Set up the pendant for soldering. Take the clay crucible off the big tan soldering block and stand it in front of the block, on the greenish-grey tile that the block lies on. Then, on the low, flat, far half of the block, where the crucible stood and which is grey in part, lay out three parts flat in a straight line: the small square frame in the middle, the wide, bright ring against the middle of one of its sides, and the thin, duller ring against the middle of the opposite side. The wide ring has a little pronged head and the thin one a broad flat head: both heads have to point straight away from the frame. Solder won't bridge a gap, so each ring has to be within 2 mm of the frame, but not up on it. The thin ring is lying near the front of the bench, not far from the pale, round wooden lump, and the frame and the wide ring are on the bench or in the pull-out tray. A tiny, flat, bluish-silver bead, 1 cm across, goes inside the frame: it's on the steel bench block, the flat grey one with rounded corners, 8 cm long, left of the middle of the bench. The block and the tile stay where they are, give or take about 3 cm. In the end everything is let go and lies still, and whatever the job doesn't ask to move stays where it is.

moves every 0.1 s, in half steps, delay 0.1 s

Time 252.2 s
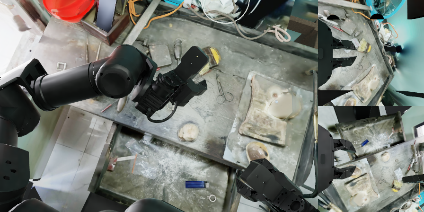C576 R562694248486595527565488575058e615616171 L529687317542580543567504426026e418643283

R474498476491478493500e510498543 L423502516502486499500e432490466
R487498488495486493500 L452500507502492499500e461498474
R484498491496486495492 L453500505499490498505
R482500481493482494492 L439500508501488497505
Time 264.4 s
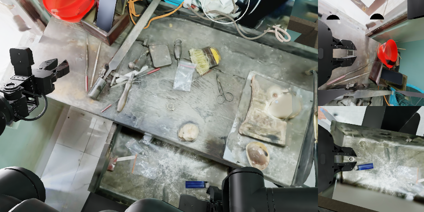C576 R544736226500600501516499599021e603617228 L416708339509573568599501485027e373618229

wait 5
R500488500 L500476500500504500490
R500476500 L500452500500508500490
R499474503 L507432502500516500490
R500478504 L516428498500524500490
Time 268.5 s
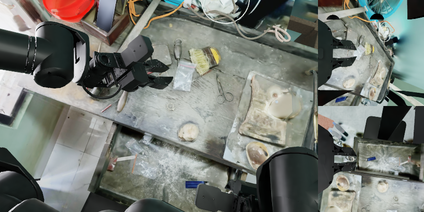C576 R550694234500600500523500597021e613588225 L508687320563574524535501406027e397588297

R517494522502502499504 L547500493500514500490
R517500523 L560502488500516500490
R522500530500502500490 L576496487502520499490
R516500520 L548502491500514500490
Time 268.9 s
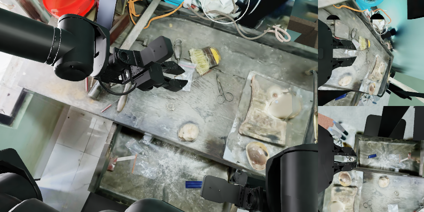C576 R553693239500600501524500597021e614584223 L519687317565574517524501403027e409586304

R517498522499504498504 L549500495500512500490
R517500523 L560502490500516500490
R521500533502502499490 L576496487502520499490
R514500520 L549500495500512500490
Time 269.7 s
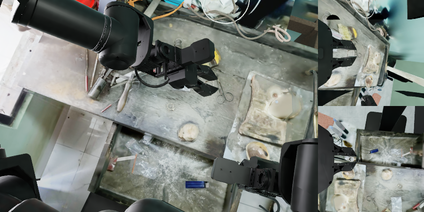C576 R559693247500600501526499597021e615581220 L543687312567574501500501400027e432586311

R511500513 L549500495502512499490e542512504
R513500519e498488501 L560502490500516500490
R517500523499502498504 L577498484500520500490
R512500515 L550500496502512499490
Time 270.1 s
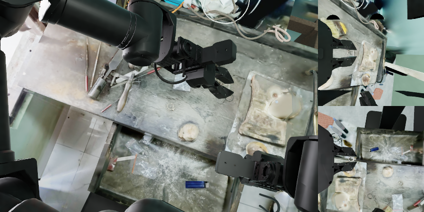C576 R561693251500600501526499596021e616580220 L554687309567574493489500401027e443587312

R505500507500500500490 L550500496502512499490
L560502490500516500490
L577496484500520500490
R499500498500500500504 L550500496502512499490
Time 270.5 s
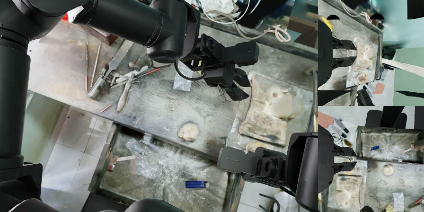C576 R562693252500600501527499596021e616579220 L566687307565574485478500402027e455589311

L551500498502510499490
R499500498500500500490 L561502492500512500490
L575498485500512500490e563534479
R500500500498500501504 L549500495502506499490e534532487
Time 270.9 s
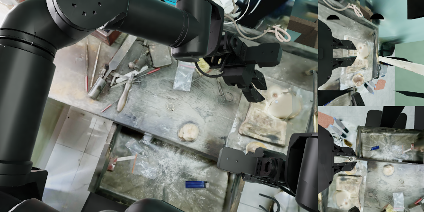C576 R562693252500600501526499596021e616579220 L577687305564574480469501405027e466592308

L551504494
R503500501500502500490 L560512490
L567512484
R500500500500500500504 L548510493
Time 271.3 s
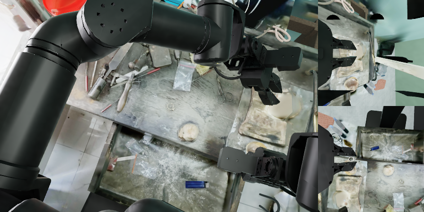C576 R562692252500600500527500596021e616579220 L589689302564574479467501406027e475598304

L529520498e523540481
R500500500499500498490 L517528500e512544485
L513528495
R501500502500500500504 L512522498
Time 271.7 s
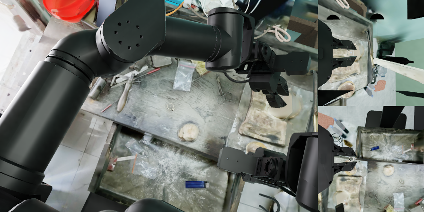C576 R562692252500600500527500596021e616579220 L594693302564574479467501405027e480604300

L510518498
R500502500500500500490 L506514500
L506512498
L506512498e501526491
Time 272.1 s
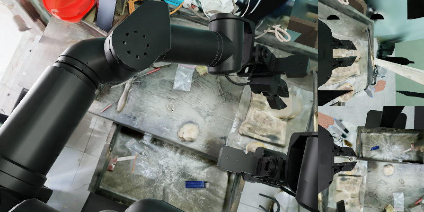C576 R562692252500600501527499596021e616579220 L596696302564574479468501405027e482608298

R499500498500500500504 L506512498e501526491
L507508497
R499500498500500500490 L504508500
L503504497
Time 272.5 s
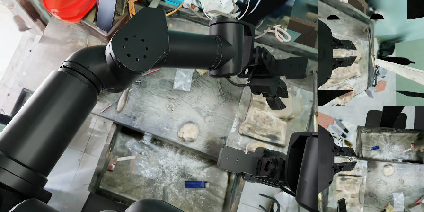C576 R562692252500600501527499596021e615579220 L596699301564574479468501405027e483612297

hold
R501500497498500501504
hold
R500500500500500500490
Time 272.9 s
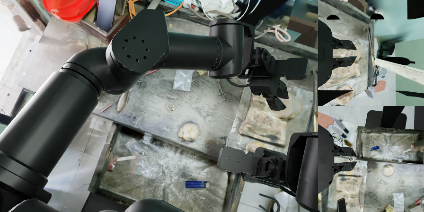C576 R562692252500600500527500596021e616579220 L597699301564574479468501405027e483612296

hold
R501500502500500500504
hold
R500500500500500500490 L501502502
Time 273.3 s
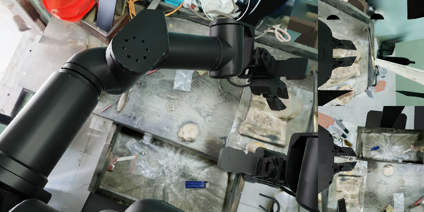C576 R562692252500600500527500596021e616579220 L597699301564574479468501405027e483613296

L501506504
L501508504e498528490
R500500500500500500504 L502506499e498526490
L504504499
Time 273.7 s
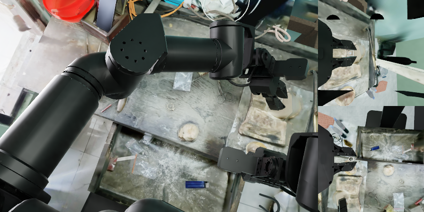C576 R562692252500600500527500596021e616579220 L597700302563575479467502406027e483615295

R500500500500500500490 L502504499
L500504500
R500500500500500500504 L500502500
L500504500
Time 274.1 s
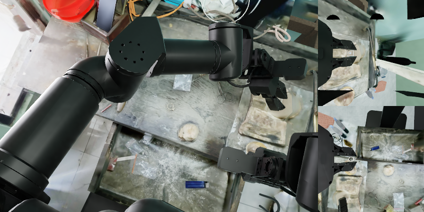C576 R562692252500600500527500596021e616579220 L597701302564574479468501405027e482617294

R500500500500500500490 Le499516492
L501504497e499518492
R500500500500500500504 L500500500500500500490
L500500500500500500490
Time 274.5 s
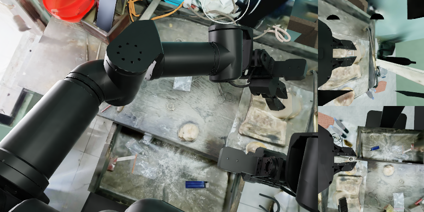C576 R562692252500600500527500596021e616579220 L597701302564574479467502406027e482619294

R500500500500500500490
hold
R500500500500500500504 L500500500500500500514
hold
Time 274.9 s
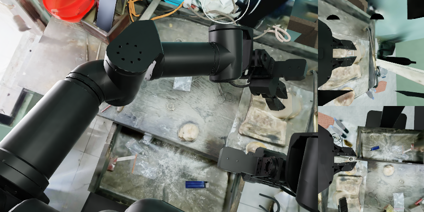C576 R562692252500600500527500596021e616579220 L597701302564574479467502406027e482619294

R500500500500500500490 L500500500500500500509
hold
R500500500500500500504
hold
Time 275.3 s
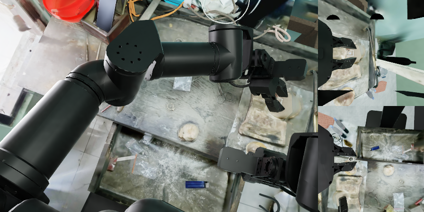C576 R562692252500600500527500596021e616579220 L597701302564574479467502406037e482619294

R500500500500500500490
hold
hold
R500500500500500500504
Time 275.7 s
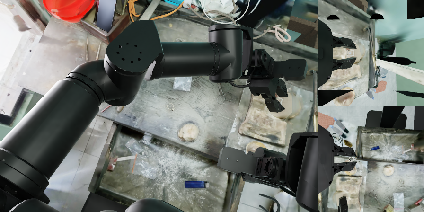C576 R562692252500600500527500596021e616579220 L597701302564574479467502406037e482619294

hold
R503500509500502500490 L498476501
R507500519 L496454500
R509500524502500499504 L485436506499498498500
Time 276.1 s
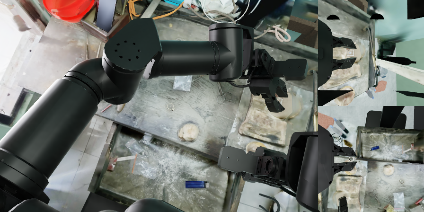C576 R562693253500600500527500596021e616579220 L597699302563575479467501405037e480618295

R510500522 L472432504499496498500
R508500516500502500490 L468438506
R509500518 L456454503
R508500522500500500504 L441474509502498499500
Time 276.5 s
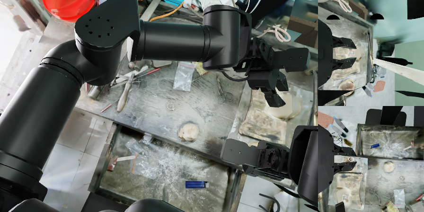C576 R564693256500600501528499596021e615578220 L591688303564574480469501405037e471612303

R512500526 L427486516
R508500516499502498490 L458488503
R509498518 L459490505
R509498524500500500504 L443490506499498498500
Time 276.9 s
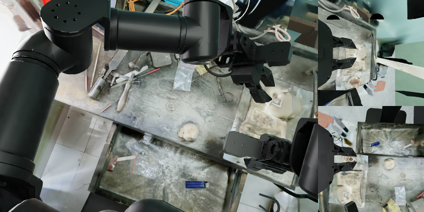C576 R565693260500600500528500596021e615577221 L580685305564574481471502404037e458610308

R512500532 L426490519
R510500520502502499490 L455494506
R510500520 L459492505
R511500524500502500504 L443490506500498500500
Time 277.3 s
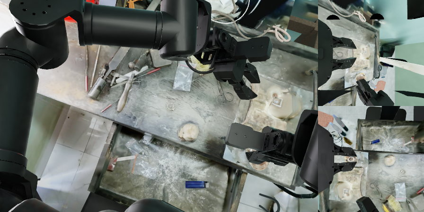C576 R567693264500600501529499596021e614576222 L569683307565574482472502404037e447608310

R514500531 L425492517
R510500520499500498490 L457494505
R510498520 L457494505
R511500524e499508503 L443490508500498500500
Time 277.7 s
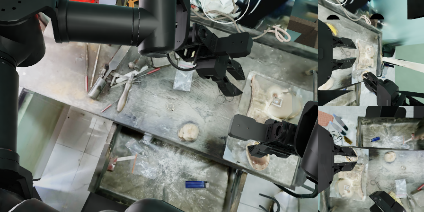C576 R569693269500600500529500596021e613576223 L558682309565574483473501404037e436607310

R514500533502502499504e501510502 L425492517
R507500519 L455494506
R507500519500502500490 L455494506
R507500525 L443490508499498498500
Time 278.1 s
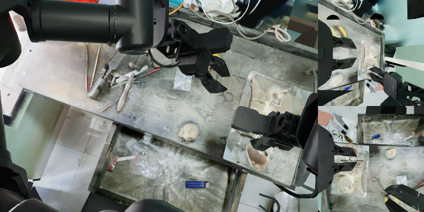C576 R571692273501600501530499595021e613577224 L546681311565574484475501403037e426605309

R512500532500502500504 L428492518
R509502518 L457494505
R509502518500500500490 L457492505
R508502521 L441490509502498499500
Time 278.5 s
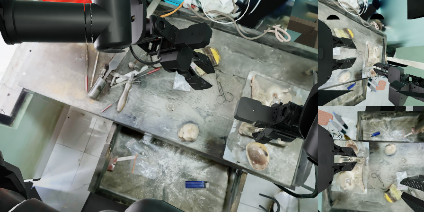C576 R573692278500600501531499595021e612577226 L536680314566574484476501403037e416603306

R512502527 L426492519
R509502518500502500504 L457494505
R509502518 L458494507
R508502522500502500490 L441492509500498500500
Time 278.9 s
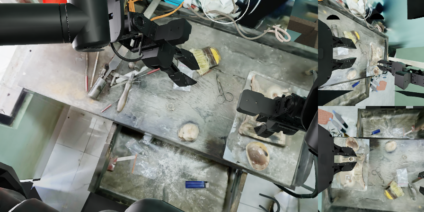C576 R575692282500600501531499595021e611577227 L524678316566574486478501403037e406601302

R513500529 L425492517
R507502519 L457494505
R509502518500502500504 L458494507
R510502520 L443490508500498500500
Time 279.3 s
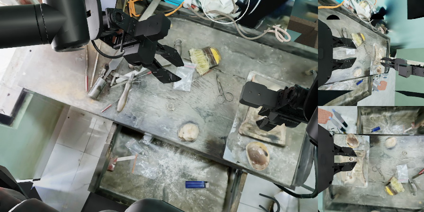C576 R576692287500600501532499595021e610577229 L513677318566574487479501402037e398599297

R513502529500502500490 L425492517
R506502517 L458494507
R508504516 L457494510
R508506522498500501504 L442490511500498500500
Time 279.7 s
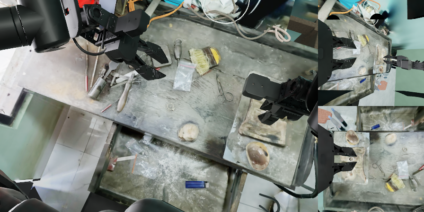C576 R578692291500600502533499594021e609577231 L502676320566574487480501402037e390598291

R513506529 L425492517
R508506516499500498490 L456496508
R508506516e498514505 L457496510
R510506520500502500490e496518508 L442492511500498500500
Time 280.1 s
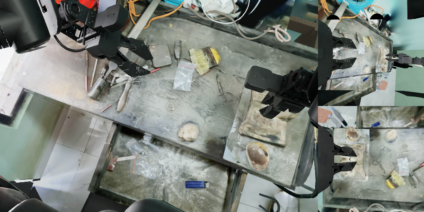C576 R580693296500600501532499595021e607578233 L491674322566574488481501402037e384596285

R510506528500504500504 L424492520
R504504518 L455496510
R504508516500500500490 L455496512502496499500
R504512518 L442492511
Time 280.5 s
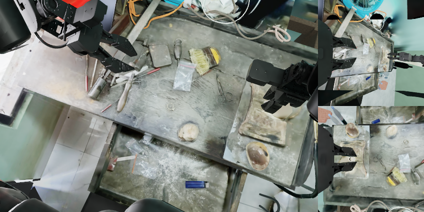C576 R582694300501600501534499594021e606580234 L480673324567574489483501401037e380595279

R508514521498500501504 L423494516
R504510511 L455498510
R505514509500502500490 L453498511500496500500
R505520507 L445494508
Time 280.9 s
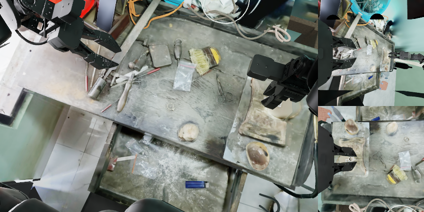C576 R583695303500600501534499594021e605582236 L470671327567574490484501401037e377594273

R503522507500500500504 L435496514
R503516507 L453498511
R503516507500500500490 L460498508501496502500
R504516505 L468498506
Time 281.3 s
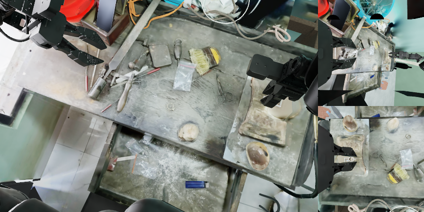C576 R584698305500600501534499594021e604584237 L459670329567573491486501401037e374593269

R501514504498500501504 L472498506
R501510502 L479498506
R501510502500500500490 L482500504
R503510501 L485500501
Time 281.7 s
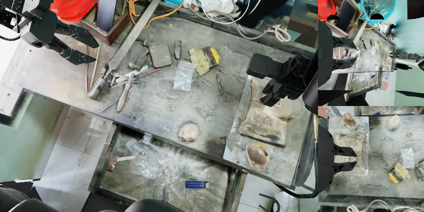C576 R584700306500600501534499594021e603585238 L455670330567574492487501401037e374593268

R503508501500500500504 L485500501
R501506502 L485500501
R501508502497500499490 L486500503
R500508500 L488500502
